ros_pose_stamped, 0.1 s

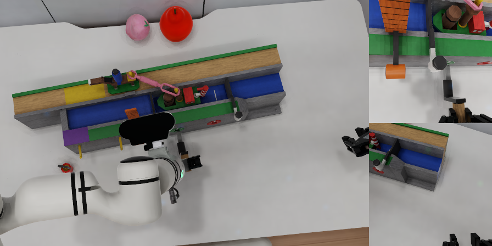R 291 -316 171, 32 14 -94, 41 -91 0, 28. L 292 30 82, 21 -22 -95, 7 -97 24, 16. Camera 165 48 932, 25 -3 -97, -12 -99 0
right_pose: {position: {x: 0.2911, y: -0.3155, z: 0.1713}, orientation: {x: -0.962, y: -0.209, z: -0.175, w: 0.037}}
right_gripper: {position: 0.0277}
left_pose: {position: {x: 0.2917, y: 0.0302, z: 0.0822}, orientation: {x: 0.987, y: 0.050, z: 0.098, w: 0.118}}
left_gripper: {position: 0.0164}

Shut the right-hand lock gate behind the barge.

right_pose: {position: {x: 0.2914, y: -0.3156, z: 0.1714}, orientation: {x: -0.961, y: -0.210, z: -0.175, w: 0.037}}
right_gripper: {position: 0.0275}
left_pose: {position: {x: 0.2907, y: 0.0323, z: 0.0818}, orientation: {x: 0.985, y: 0.051, z: 0.098, w: 0.130}}
left_gripper: {position: 0.0000}
